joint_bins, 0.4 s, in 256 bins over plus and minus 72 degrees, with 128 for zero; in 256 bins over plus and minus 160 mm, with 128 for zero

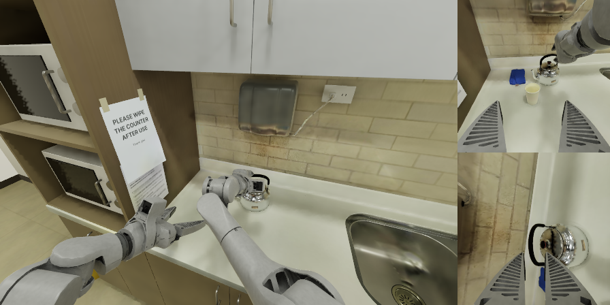R joints -27 25 -27 -63 60 51 -49, 718 -70 212, 78 -36 -51, -53 5 -85, 39. L joints 78 19 -12 -147 -10 57 -27, 497 169 229, 77 -40 -50, -46 -89 0, 119. Base. Camera 54 22 732, 87 1 -50, 0 -100 -1

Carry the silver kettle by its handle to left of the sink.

153 126 138 169 163 129 162 85 128 128 128 128 128 128 128 253 128 128 128
